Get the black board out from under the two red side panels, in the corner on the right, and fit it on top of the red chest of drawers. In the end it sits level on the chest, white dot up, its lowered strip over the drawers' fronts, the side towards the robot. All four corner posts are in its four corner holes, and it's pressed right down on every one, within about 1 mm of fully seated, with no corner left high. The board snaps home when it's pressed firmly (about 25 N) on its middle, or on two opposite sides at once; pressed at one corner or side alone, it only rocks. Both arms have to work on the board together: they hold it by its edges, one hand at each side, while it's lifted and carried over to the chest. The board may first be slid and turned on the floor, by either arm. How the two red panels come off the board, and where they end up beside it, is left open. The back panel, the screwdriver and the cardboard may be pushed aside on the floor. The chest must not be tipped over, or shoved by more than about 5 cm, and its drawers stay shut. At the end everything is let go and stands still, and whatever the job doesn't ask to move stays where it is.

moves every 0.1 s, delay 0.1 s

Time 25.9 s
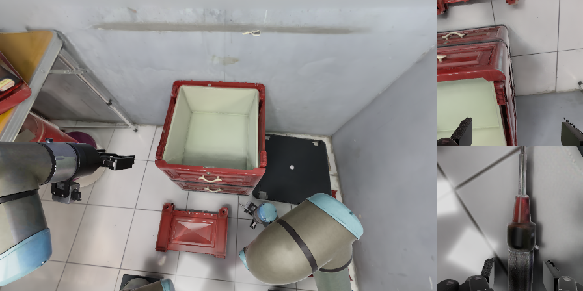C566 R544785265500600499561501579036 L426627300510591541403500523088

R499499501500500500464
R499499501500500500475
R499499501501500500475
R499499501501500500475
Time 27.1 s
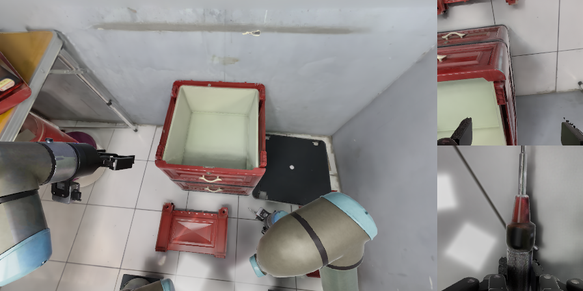C566 R562784255500600500561500579025 L426627300510591541403500523088

R549501472
R549500472
R544500476
R538500478
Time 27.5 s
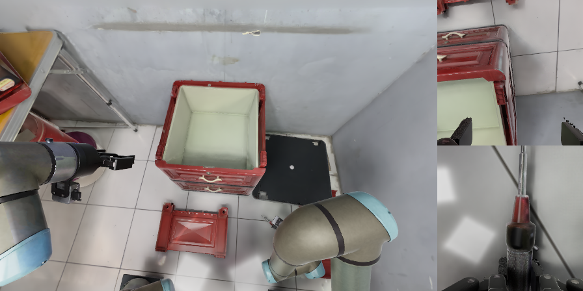C566 R579784245500600500561500579025 L426627300510591541403500523088

R527501484
R520501488
R509500494500500500519
R504500497500500500519
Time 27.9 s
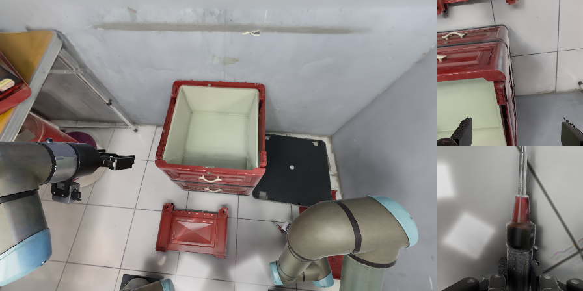C566 R587784241500600500561500579025 L426627300510591541403500523088

R500500499500500500519
R500500500500500500513
hold
hold
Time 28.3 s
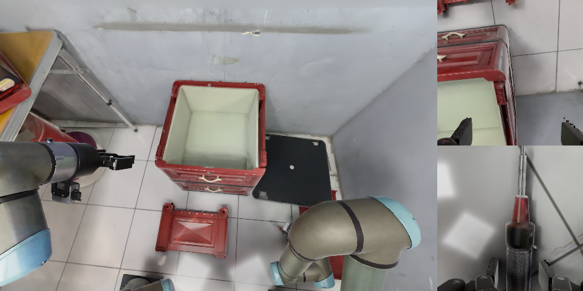C566 R587784241500600500561500579043 L426627300510591541403500523088

hold
R500494500
R500488500
R505476504499499499476
R509470508498497498476
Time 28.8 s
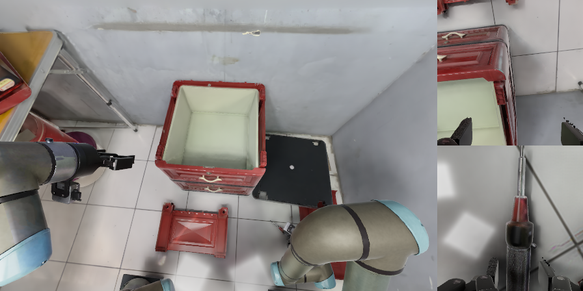C566 R587781240500600499561500579043 L426627300510591541403500523088

R522465520496492496476
R531466527495489495491
R545471540493484492500
R551477544492482490500
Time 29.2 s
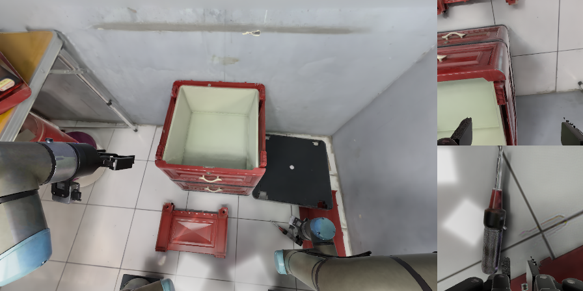C566 R598768249507600494551502586019 L426627300510591541403500523088

R556482550492480489500
R557483550492480489500
R552487546494482489500
R546491539494484490500
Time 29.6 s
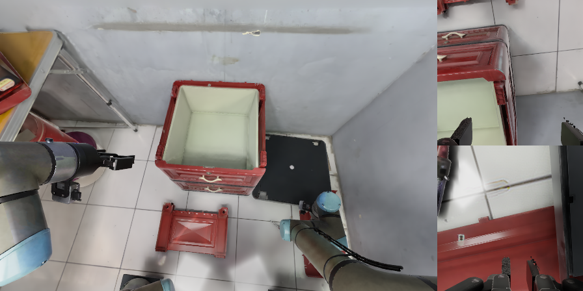C566 R618762268523596488528506596019 L426627300510591541403500523088

R532495527496489493500
R523497519497492495500
R510499508499497497500
R505500503
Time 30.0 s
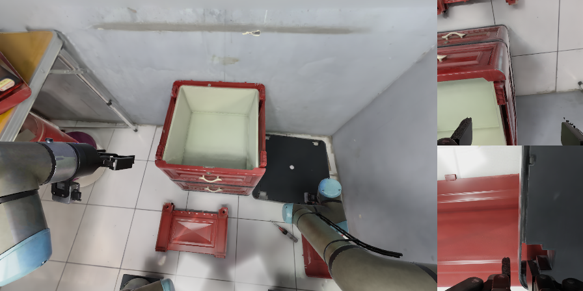C566 R627761276532594487517508598019 L426627300510591541403500523088

hold
hold
hold
R501504499
R502507499
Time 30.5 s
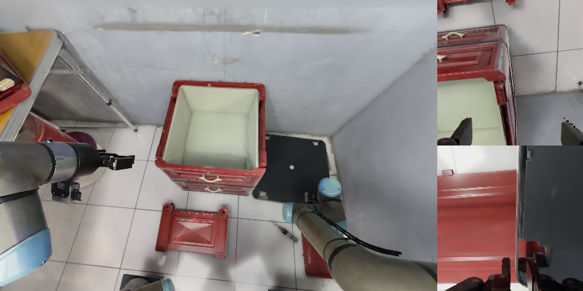C566 R627761276532594487518508598019 L426627300510591541403500523088

R505513498
R506518497
R508522497
R507522497499499501500
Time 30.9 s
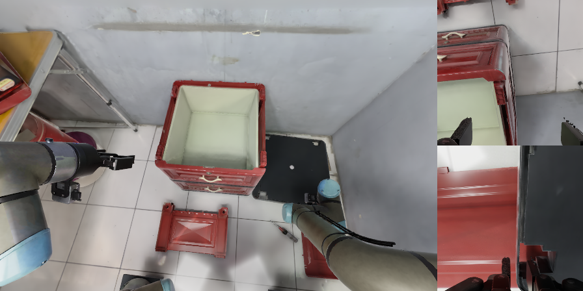C566 R629767275532594487518508598019 L426627300510591541403500523088

R507518498
R505514498
R503509499
R502506499
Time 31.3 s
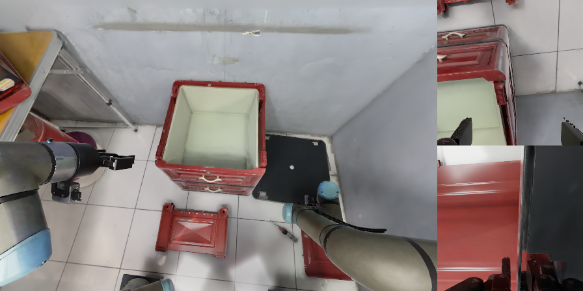C566 R631772274531594486517509598019 L426627300510591541403500523088

R501503500
hold
R500500500501501500481
R500500500501501500481
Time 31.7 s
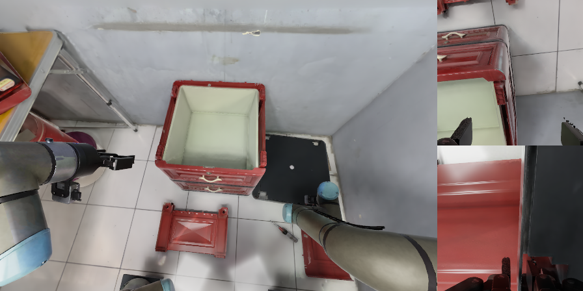C566 R631773274531594487517508598019 L426627300510591541403500523088

R500500499500501500481
hold
hold
R500500500500500500495
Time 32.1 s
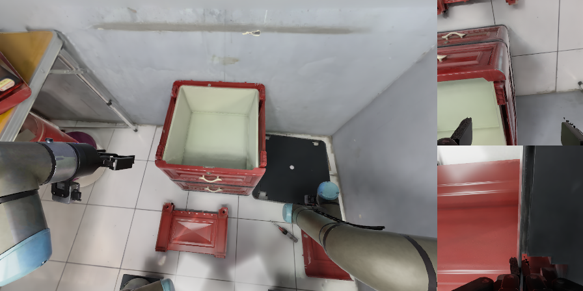C566 R631773274531594486517508598004 L426627300510591541403500523088

hold
R500498500 L503503499499500500460
R500496501499499500495 L505507498499501499460
R501491499498498500495 L511516494499501499460
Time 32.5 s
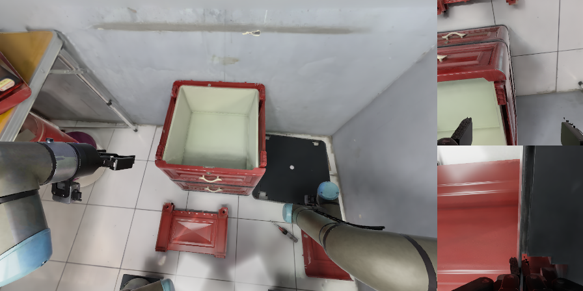C566 R631773274531594486517509598004 L426628300510591541403500523072

R502487499498497500495 L515523491499501498460
R504481495497496499495 L522529488499501498462
R505479491496496499495 L524532487498502497473
R506474485495496498495 L527535485498503497482
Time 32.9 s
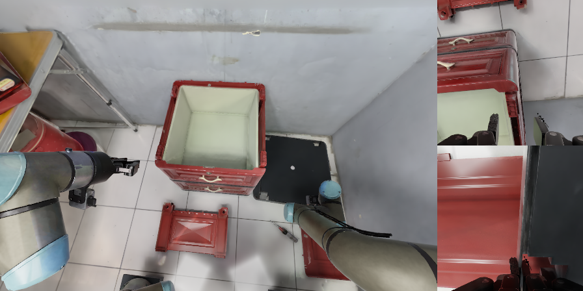C566 R632767272533593484513513598004 L433638296513591539403503525023

R507472482495496497495 L526535485498502497500
R509469476496496495495 L526536485498502497500
R509469474496495495495 L526535486498502497500
R509469472497495494495 L526535486498502497500
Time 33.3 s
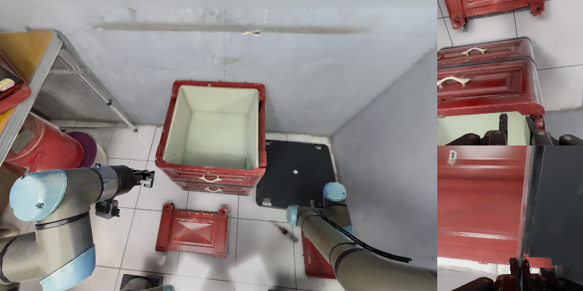C566 R635757263538590480509518598004 L443651291518592536404508528020

R509469473497495494495 L526535486498502497500
R509470472498496492495 L526535486498502496500
R508469472498495492495 L526535485498502496500
R507470473498495492495 L526535485498502497500
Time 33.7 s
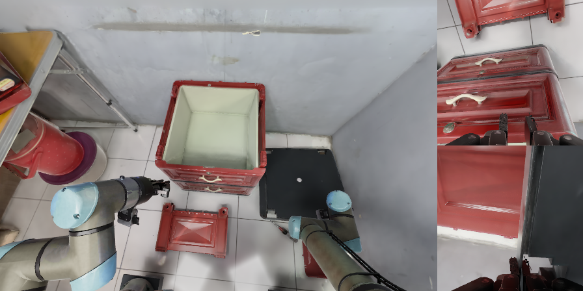C566 R639746253547586479505521598004 L452664286523592533405513530020

R507470474498494492495 L526535485498502497500
R507470474498494493495 L526535486498502497500
R507470474498494493495 L526536486498502497500
R507470475498494494495 L526536486498502497500
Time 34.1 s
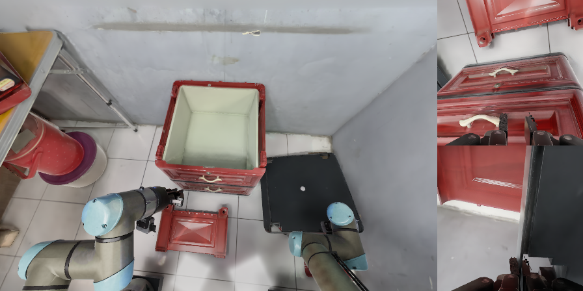C566 R641735243556581480500523597004 L461676280527592530407517532020

R507471476498493493495 L526536485498502497500
R507472477498491493495 L526536485498502497500
R507473479498490493495 L526536485498502497500
R506475482498489494495 L526536486498502497500
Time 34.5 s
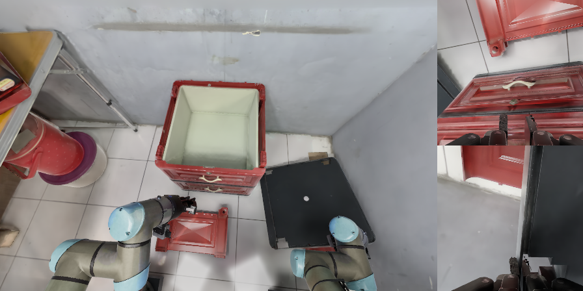C566 R644725234564575484493526596004 L471690275531591527408521534020

R507477485498489495495 L526536486498502497500
R507482489499488496495 L526536485497502497500
R507484493499487496495 L526536485497502497500
R506490499500486498495 L526536485497502497500
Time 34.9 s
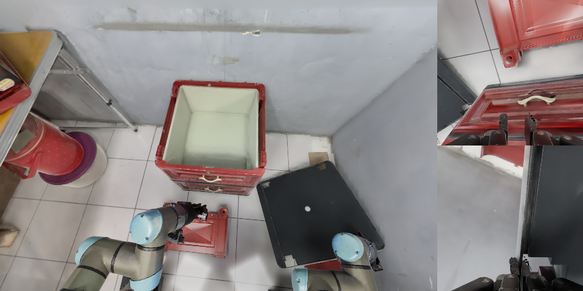C566 R646718229570571493480529594004 L480702270535591524410525535020

R506493504499485499495 L526536485498502497500
R506499510499485500495 L526536485498502497500
R506502513499485501495 L526536485498502497500
R506505518499486502495 L526536485498502497500
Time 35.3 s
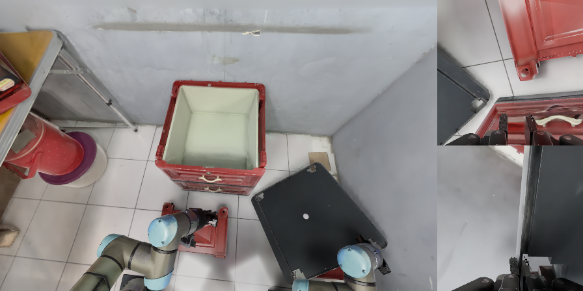C566 R649717231571571506463530588004 L490715265539590521412530537020

R506507520498486503495 L526536485498501497500
R506508524497486503495 L526536485497501497500
R506509526497485503495 L526536485497502497500
R506509528496486503495 L526536485497502497500
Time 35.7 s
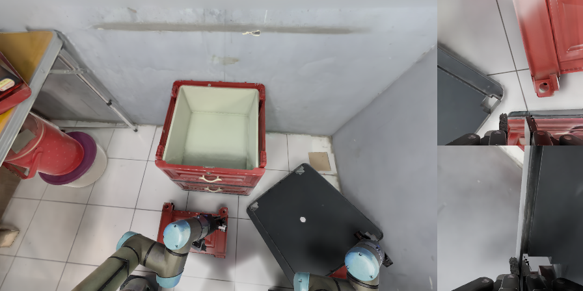C566 R651720239566574516447530579004 L499728259543589517414534538020

R506509528495486503495 L526536485498502497500
R506508530493487503495 L525536485498501497500
R505508530493487503495 L525535485498502497500
R505508531491488502495 L525535485497502497500
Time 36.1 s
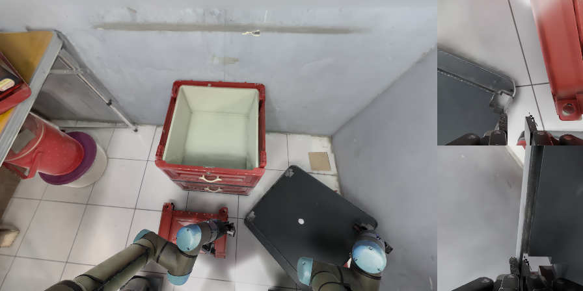C566 R653723250560577520433534567004 L508741254546588514416538539020

R505508530490488501495 L526535486497502496500
R504506530488488501495 L526536486498501496500
R503505529487488500495 L527536486498501497500
R502505527487490500495 L527535485498502497500
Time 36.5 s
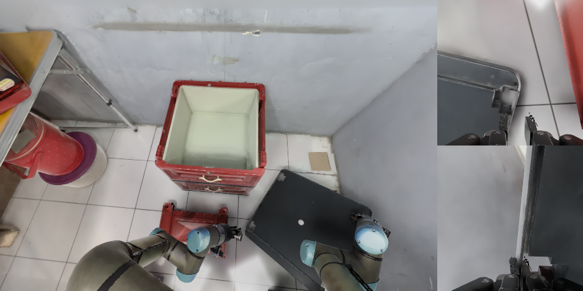C566 R655725260556581518424541551004 L518754249550586510419543539020

R502505526489491499495 L526535486497502497500
R501504521492493499495 L523532487498502497500
R500503518494493499495 L520529489498501498500
R499502512496496499495 L514520491
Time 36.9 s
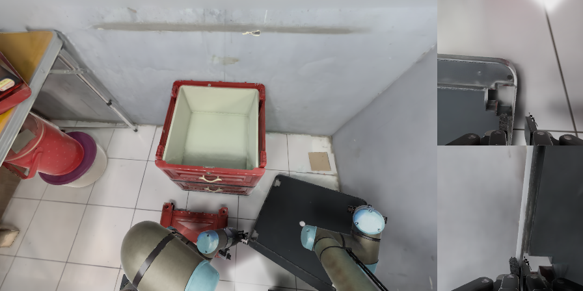C566 R655727268555582514420547538004 L527766244553584507421547540020

R499501510497497500495 L510514494
R500501505 L505506497
R500500503 L502503500
hold
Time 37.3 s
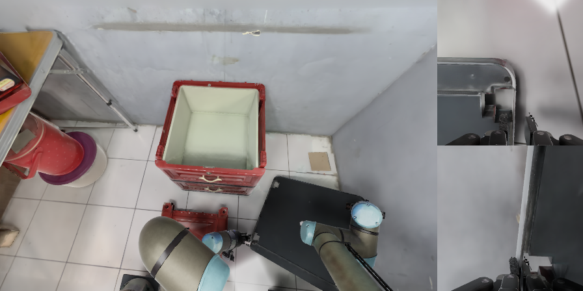C566 R655728270555583513419548535004 L529769242554584506421547539020

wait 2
L502503501499501499500
L504507501
L509514501498501499500
L512519501498501499500
L515522501498501499495
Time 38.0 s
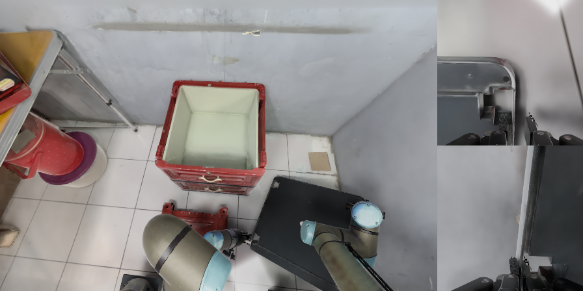C566 R655728270555583513419548534004 L532773243555583504422549540020

L515523500498501499495
L513519500498501500495
L510515500
L506509499
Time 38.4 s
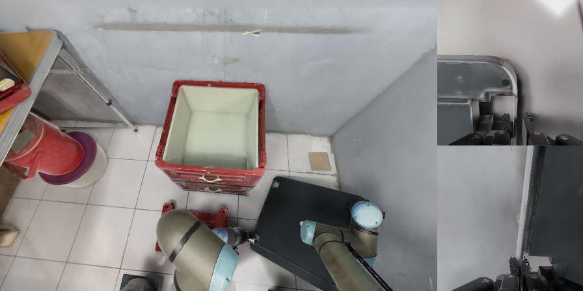C566 R655727270555583513419548534004 L536781243555583502423550539015

L504506499
L502503500
hold
L500500500500500500486
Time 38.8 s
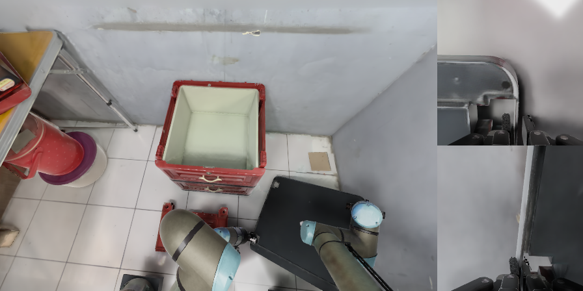C566 R655727270555583513419548534004 L537782243555583501423550539015

L500500499500500500486
L500500499500500500486
hold
hold
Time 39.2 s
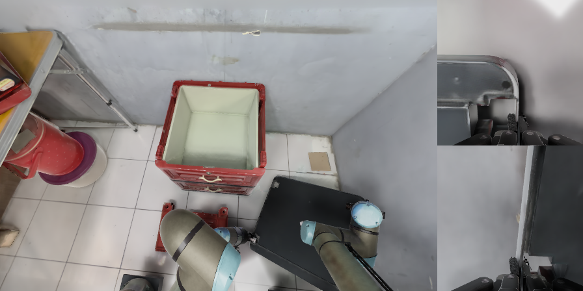C566 R655727270555583513419548534004 L537782243555583501423550539003

hold
R500498500500501499495 L500498500
R500495500 L500495500
R500487500500502499495 L499486500501499500497
R500480501501502500495 L499479501
R499468502502502500495 L498466501503498500497
R499460502504501500495 L498459502504498501497
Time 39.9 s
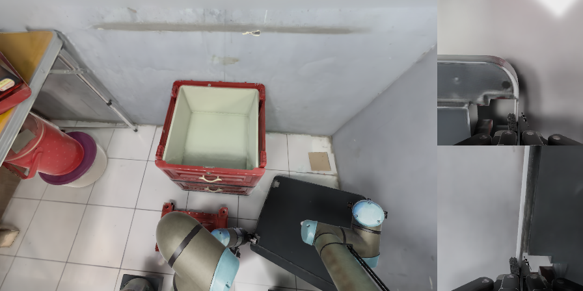C566 R655721270555582512420548537004 L537776243555583503423550539003

R498448502505500501495 L497446502506497502497
R498442503506500502495 L496440502506497502497
R499435503506499502496 L496432502507497502497
R499434503507498502496 L496430502507497502497
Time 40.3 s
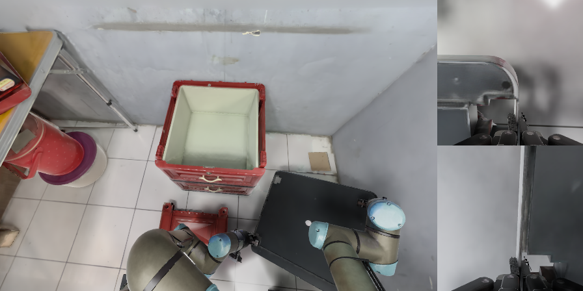C566 R654701271554583518419544539004 L536755244553584511420545540003

R500433502507497503496 L496427502507497503497
R500434502508497503496 L496427502507496503497
R502434502507497504496 L496426502507496504497
R502435503508497504496 L496426502508496504497
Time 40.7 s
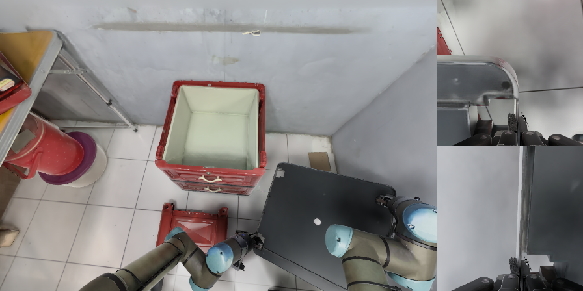C566 R653677272550582528416537540004 L534729244549585521417538540003

R503436504507497504496 L496424504508497505497
R502437505508497504496 L495424504507497505497
R501439509507497505496 L493422506506496506497
R499441512507496506496 L490422507506496506497
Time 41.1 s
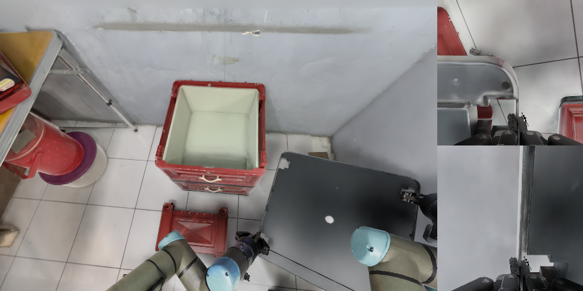C566 R654654274543582537412528539004 L533701245542585530413529540003

R494449521506496507496 L485424511506495507497
R490455526505495507496 L481428514506495507497
R481466537503496508496 L474436519504494508497
R476472542502495508496 L469442523503495508497
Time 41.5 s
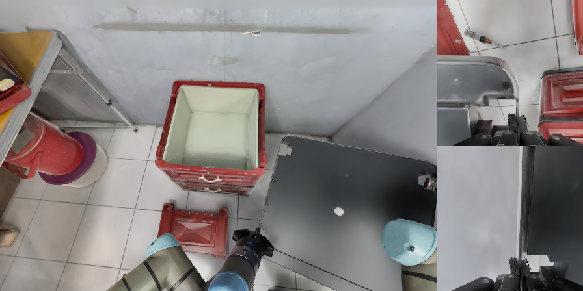C566 R650637283533583545408518535004 L527675250533586539408519536003

R466484551501495507496 L461453529501495507497
R462491554500495506496 L458461532500495506497
R455500558498496505496 L454473536498494506497
R454504559498496505496 L453479537497495505497
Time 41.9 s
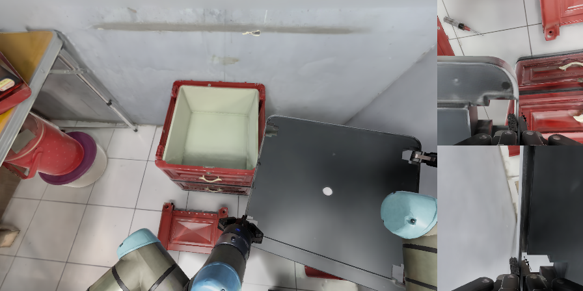C566 R636633303523586547405509529004 L512660261523589541405511530003

R451510559497496504496 L452486538497495504497
R450512559497496503496 L452488538497496503497
R450514559496496503496 L452491538497495504497
R449515558496496503496 L452492538496496503497
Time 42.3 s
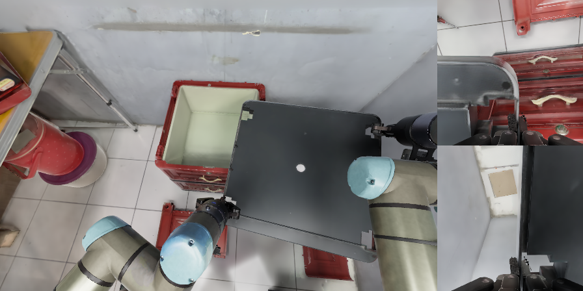C566 R617636324516588544403506523004 L495656275516591538403507524003

R449516558496496503496 L452494538496496503497
R449516557496496502496 L452496539496496503497
R449517557495497502496 L453496539496496503497
R449518556495497502496 L453496539496496503497
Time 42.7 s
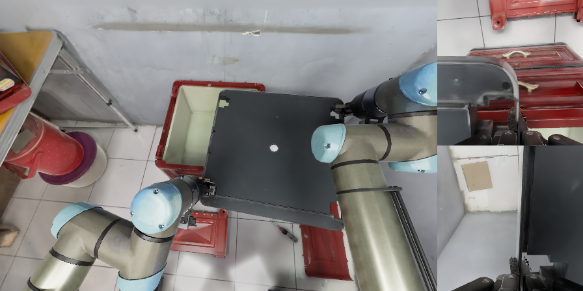C566 R598642345510591540402503517004 L478655289510594534402504519003

R448518556495497502496 L453497539496496502497
R448518556496496502496 L453497539496496502497
R452517552496497502496 L456497536496496502497
R456517547496497502496 L460497533496497502497
